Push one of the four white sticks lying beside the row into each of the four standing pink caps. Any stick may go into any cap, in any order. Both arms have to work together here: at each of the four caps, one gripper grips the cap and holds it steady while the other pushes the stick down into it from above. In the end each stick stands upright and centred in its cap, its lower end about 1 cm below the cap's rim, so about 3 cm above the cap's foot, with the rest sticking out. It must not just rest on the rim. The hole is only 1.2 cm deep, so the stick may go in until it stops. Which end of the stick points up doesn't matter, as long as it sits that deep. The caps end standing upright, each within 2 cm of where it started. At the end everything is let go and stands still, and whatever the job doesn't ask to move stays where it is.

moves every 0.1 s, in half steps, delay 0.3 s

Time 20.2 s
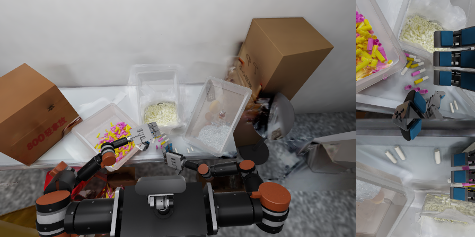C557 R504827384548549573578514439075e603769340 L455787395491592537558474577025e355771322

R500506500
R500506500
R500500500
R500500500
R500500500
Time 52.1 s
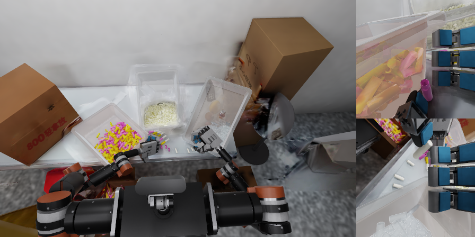C557 R528793390455590500515508401003e610795292 L440830404443545568575496566019e366777319

hold
hold
L498498502500500500496
L498498504
hold
L500500504
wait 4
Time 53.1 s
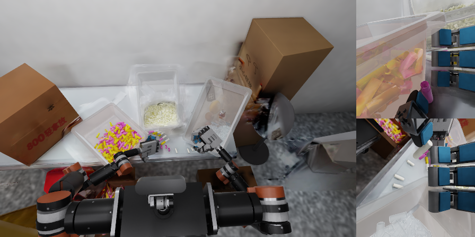C557 R528793390455590500515508401003e610795292 L440830404443545568575496566017e366776319

hold
hold
hold
L500500500500500500492
L500500500500500500492
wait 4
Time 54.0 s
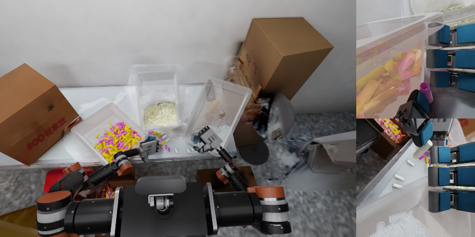C557 R528793390455590500515508401003e610795292 L440830405443545568575496566008e366776319

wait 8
L502500498496500504500
L502498496494500506500
L505496486496500506500
L508498474496500506500
L512500465
L514498463496500504500
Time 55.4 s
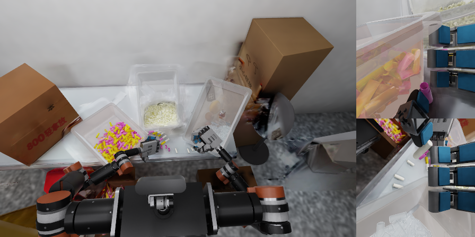C557 R528793390455590500515508401003e610795292 L440830404441545567575500566009e367776320

L531496458498508500500
L547492457502514496500
L563492460502530496500
L578490467504544496500
L577488479504544496500
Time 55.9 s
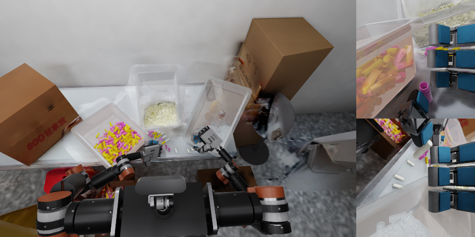C557 R528793390455590500515508401003e610795292 L446829394444545569578502563009e368778318

L579490479502544496500
L583494491502540498500
L586500503500538500500
L576500503498532500500
L564498502496524500500
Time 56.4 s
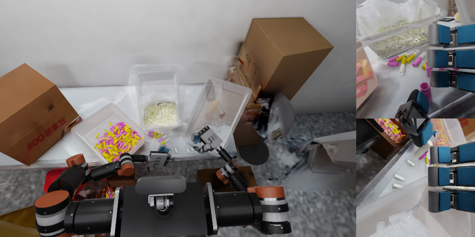C557 R528793390455590500515508401003e610795292 L467827387477544587596496528009e370767328

L534504500498512500500
L512508497
L502508496
L502502496
hold
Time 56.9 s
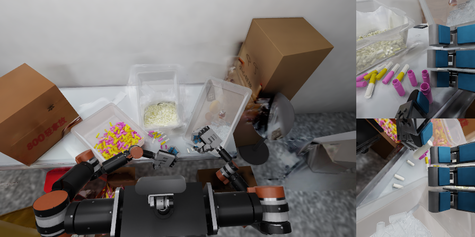C557 R528793390455590500515508401003e610795292 L481827388496543590600496507009e385761332

hold
hold
hold
hold
hold
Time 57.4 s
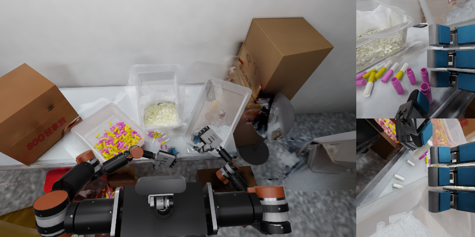C557 R528793390455590500515508401003e610795292 L482828388496544590600496506009e386762332

L500504502496500504500
L502506502494500508500
L504504502498500506500
L502506502
L500506500
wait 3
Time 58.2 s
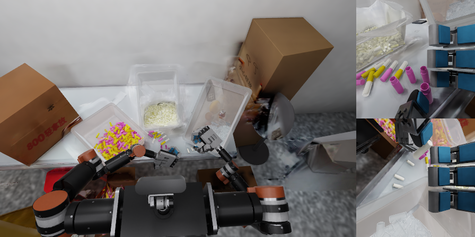C557 R528793390455590500515508401003e610795292 L482830388494546589600500506009e390760332

hold
hold
L500502500498500502521
L500500500498500502520
L500498500500500500510
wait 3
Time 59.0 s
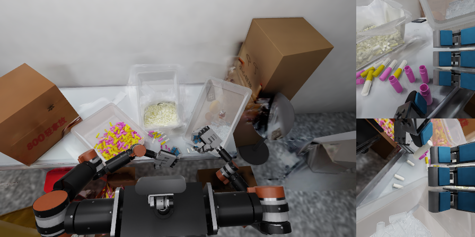C557 R528793390455590500515508401003e610795292 L482830388494546588600500506024e390760332

L496500504
L492500506502502500500
L494498506516506497500
L496498502530508496500
L496502498532508496500
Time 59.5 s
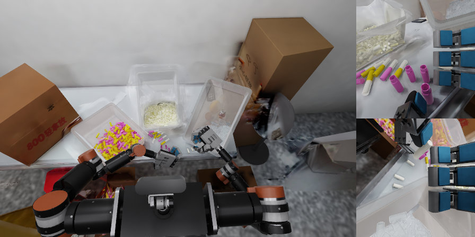C557 R528793390455590500515508401003e610795292 L481830388494546589600501506024e389760332

L498502498532510494500
L502502496526508496500
L504502496518504497500
L506500498510502499500
L504502498
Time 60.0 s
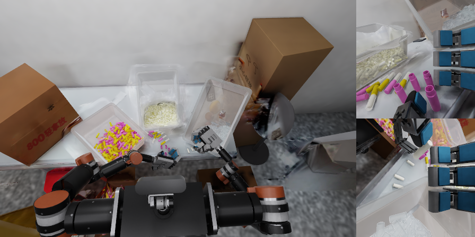C557 R528793390455590500515508401003e610795292 L481829389503520598600496498024e382766329

L504502498
L504502498
hold
hold
hold
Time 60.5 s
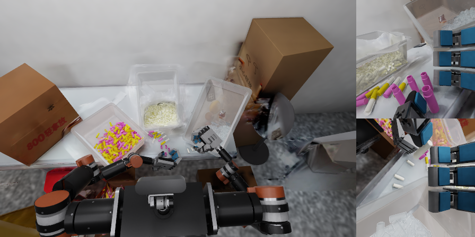C557 R528793390455590500515508401003e610795292 L482829389505514599600495496024e382768327

hold
R472506506498500494500 L500500500500500500484
R443514511497498488500 L500500500500500500484
R413516515495496484500
R395520520495496480500
R389518519495496480500
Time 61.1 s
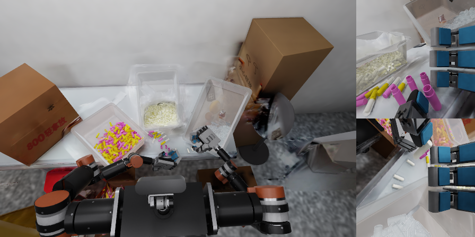C557 R524794390458591499515506401003e607795294 L482829389505514599600495496011e382768327

R389518519495496480500
R389518519495496480500
R387518519493496480500
R401524508495496482500
R414530497497496484500
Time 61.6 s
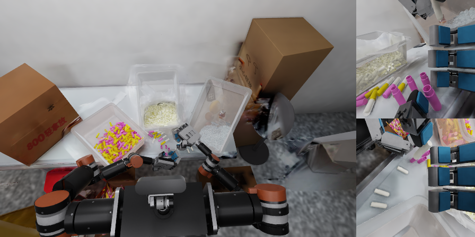C557 R494802396479597492519497402003e589789310 L482829389505514599600495496011e382768327

R435542488499498486500
R443552483501498484500e491462552
R451552479501498486500e489464543
R465542484503498488500
R481526491502498492500
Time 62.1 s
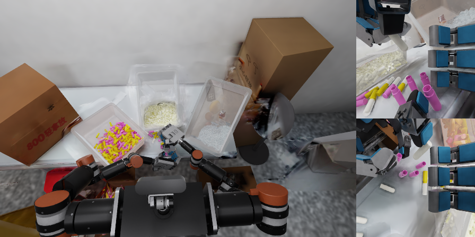C557 R475808395489599487520489403003e576781320 L482829389505514599600495496011e382768327

R485514491
R492508496
hold
hold
hold
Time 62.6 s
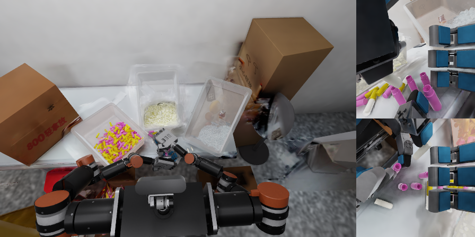C557 R468816392496599487520488403003e574776326 L482829389505514599600495496011e382768327

R508500498500498504500
R514500495499496512500
R526504494499494516500
R532506494501494518500
R534508496503494518500
R532510494501494518500e550486529
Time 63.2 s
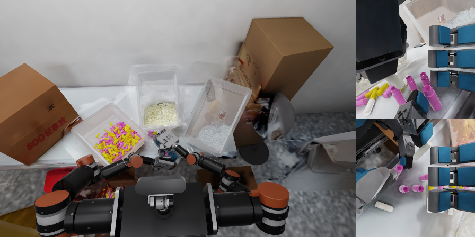C557 R470816390487598485524488404003e580775330 L482829389505514599600495496011e382768327

R520512497502496508500
R510516501
R502508498
R502506500
hold
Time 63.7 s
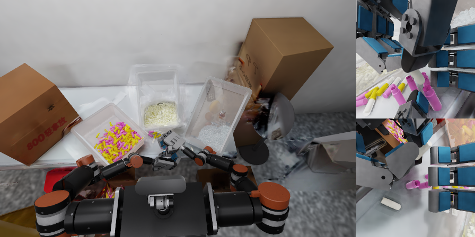C557 R476818389476596485529492405003e591773336 L482829389505514599600495496011e382768327

hold
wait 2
R500502500
R502504500
R502504500
R502506500
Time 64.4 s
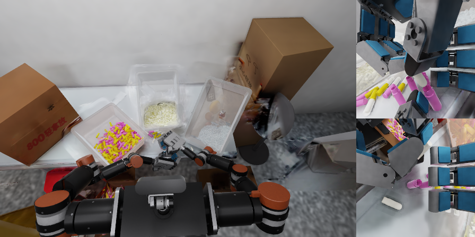C557 R476819389476596485529492405003e590773336 L482829389505514599600495496011e382768327

R500504500
R500504500
R500504500
R500506500
R500504500
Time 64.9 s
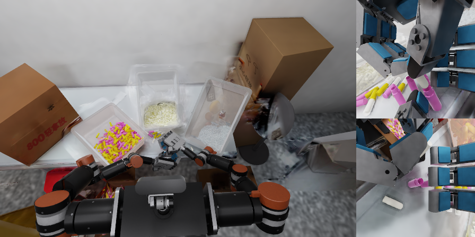C557 R476820389476596485529492405003e590773336 L482829389505514599600495496011e382768327

R502504500
R502504500
R500506500
R500504500
R500504500
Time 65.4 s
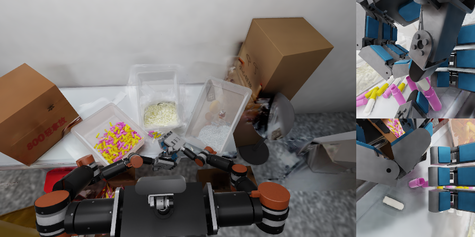C557 R476821389476596485529492405003e590773336 L482829389505514599600495496011e382768327

R502504500
R502506500
R500504500
R500504500
R500504500
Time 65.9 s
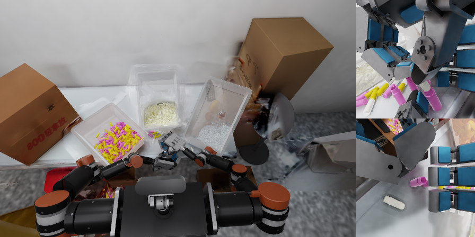C557 R477822389476596485529492405003e590773335 L482829389505514599600495496011e382768327

R502506500
R500504500
R500504500
R500504500
hold
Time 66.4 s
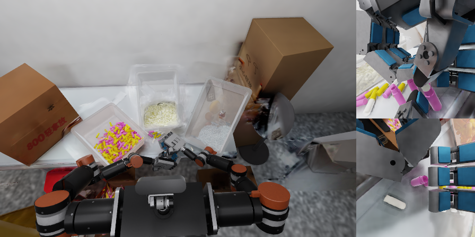C557 R477823389476596485529492405003e589773335 L482829389505514599600495496011e382768327

R500500500
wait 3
R500500500500500500516
R500500500500500500516
R500502500500500500507
hold
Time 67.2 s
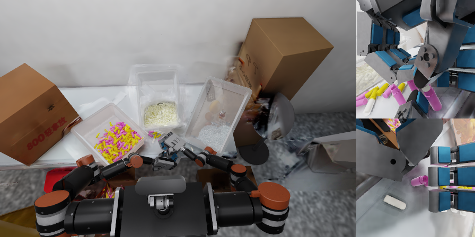C557 R477823389476596485529492405006e589773335 L482829389505514599600495496011e382768327

hold
hold
R500498498
hold
R500492498
R498486498
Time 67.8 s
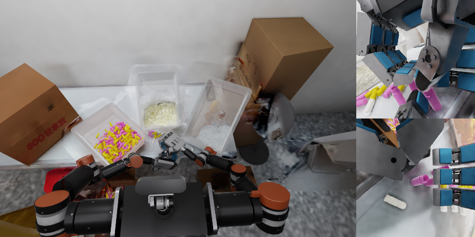C557 R477823389476596485529492405015e589773335 L482829389505514599600495496011e382768327

R496480500
R496476502
R516452507
R535432510
R553422513
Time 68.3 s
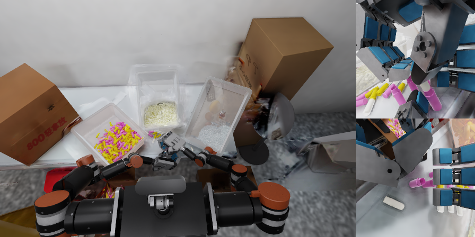C557 R476820389476596485529492405015e591773335 L482829389505514599600495496011e382768327

R561420512
R578440509
R590460503
R600480500
R604490498
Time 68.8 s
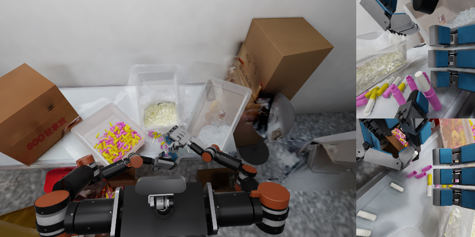C557 R488803391476596485529492405016e605774335 L482829389505514599600495496011e382768327

R606496498
R606498500
R590498499
R576498501
R554498499
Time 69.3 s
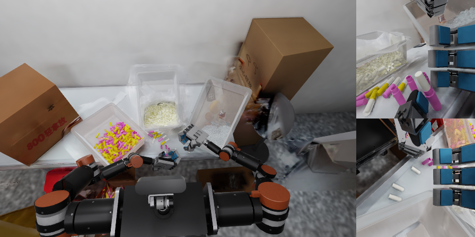C557 R514798390475595484529492405016e629769333 L482829389505514599600495496011e382768327

R538498500
R518498499
R506500500
hold
hold
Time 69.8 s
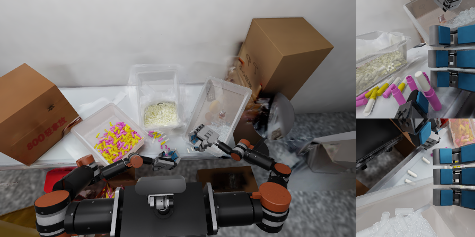C557 R530798390476596485529492405016e643759332 L482829389505514599600495496011e382768327

hold
L500500500500500500517
L500500500500500500517
L500500500500500500509
hold
hold
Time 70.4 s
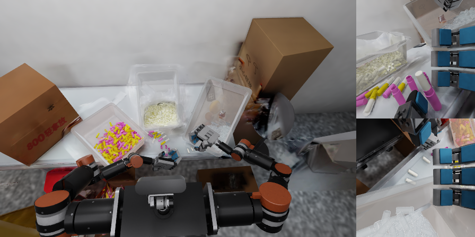C557 R530798390476596485529492405016e644759332 L482829389505514599600495496020e382768327

hold
L498500500494500500500
L496500498488498499500
L498500500478494501500
L498500502470492502500
L502498504468492500500
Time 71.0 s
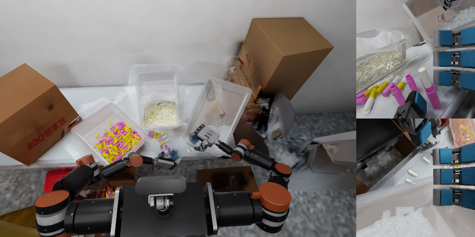C557 R530798390476596485529492405016e644759332 L482830388504517598600495496024e383768328

L502498502468492500500
L502498502466490500500
L502498502466490498500
L504498502472492498500
L508498502478494499500
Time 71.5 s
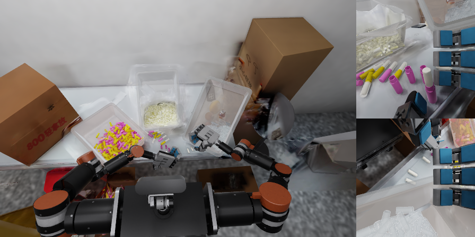C557 R530798390476596485529492405016e644759332 L482830388497545589600496505024e389762331

L510496501488498497500
L510496501
L504500500
L504498500e502504496
hold
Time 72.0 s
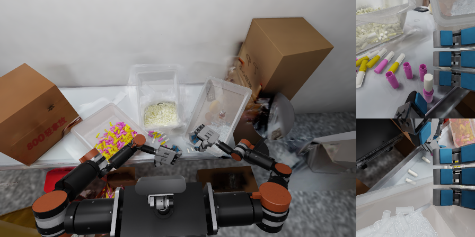C557 R530798390476596485529492405016e644759332 L483830388494562578599496511025e400754333

hold
hold
hold
hold
hold
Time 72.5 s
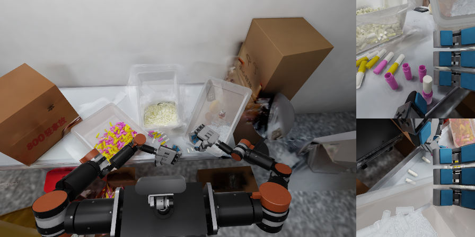C557 R530798390476596485529492405016e644759332 L483830389494562578599496511025e401754333

hold
hold
L500500500500500500483
L500500500500500500483
hold
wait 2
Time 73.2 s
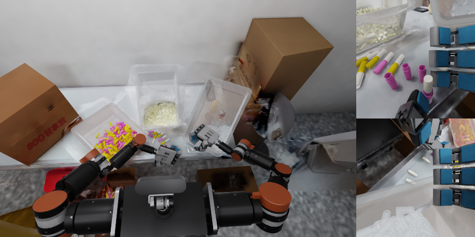C557 R530798390476596485529492405016e644759332 L483830389494562578599496511010e401754333

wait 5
L498494500500498500500
L494486500
L454490493502484502500
L419492489502468502500
L405500484502466500500e357542483
